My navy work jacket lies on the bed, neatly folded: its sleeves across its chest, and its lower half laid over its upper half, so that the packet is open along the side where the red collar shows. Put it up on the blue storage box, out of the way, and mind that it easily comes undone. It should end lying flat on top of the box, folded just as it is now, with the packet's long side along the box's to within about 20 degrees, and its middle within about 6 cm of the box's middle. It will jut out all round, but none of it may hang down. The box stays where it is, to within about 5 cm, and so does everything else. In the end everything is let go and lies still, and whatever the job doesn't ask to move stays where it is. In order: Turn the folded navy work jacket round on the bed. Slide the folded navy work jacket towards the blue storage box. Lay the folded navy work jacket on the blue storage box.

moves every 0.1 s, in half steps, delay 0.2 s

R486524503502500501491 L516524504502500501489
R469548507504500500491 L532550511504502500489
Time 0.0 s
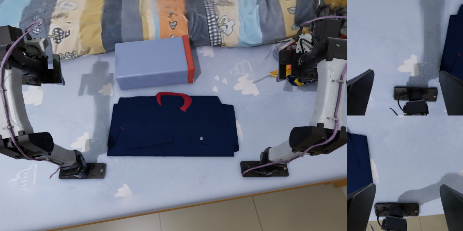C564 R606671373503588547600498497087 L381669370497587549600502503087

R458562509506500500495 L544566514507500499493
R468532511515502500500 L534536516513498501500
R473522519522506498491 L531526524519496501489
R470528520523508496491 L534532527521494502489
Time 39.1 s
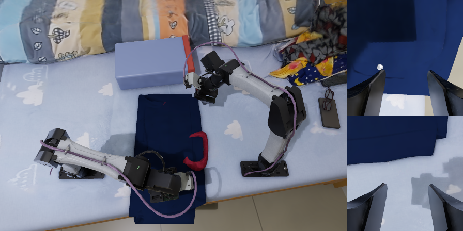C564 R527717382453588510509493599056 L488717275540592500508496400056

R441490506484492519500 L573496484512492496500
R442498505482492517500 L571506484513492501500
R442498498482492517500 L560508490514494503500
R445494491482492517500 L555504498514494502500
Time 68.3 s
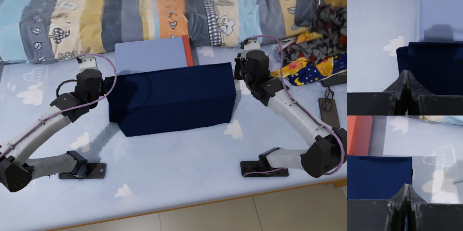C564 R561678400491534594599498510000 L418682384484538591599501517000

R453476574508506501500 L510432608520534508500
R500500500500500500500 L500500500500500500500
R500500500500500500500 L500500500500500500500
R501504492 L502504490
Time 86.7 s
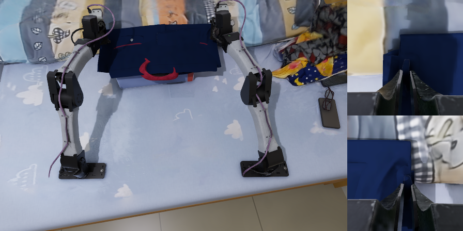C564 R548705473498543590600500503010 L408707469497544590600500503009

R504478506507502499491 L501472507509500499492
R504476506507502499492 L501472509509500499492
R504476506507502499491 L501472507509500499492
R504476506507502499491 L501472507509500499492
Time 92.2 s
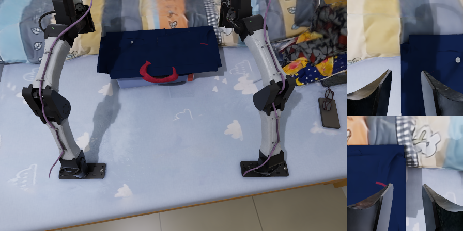C564 R553664450498541591600500502039 L404666447497542591600501503039

hold
hold
hold
hold
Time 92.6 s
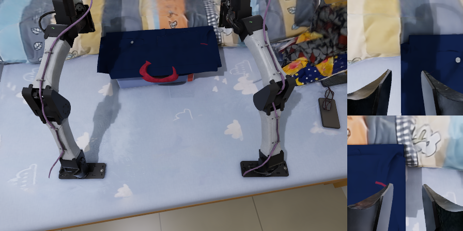C564 R553665450498541591600500502039 L404666447497542591600501503039

done
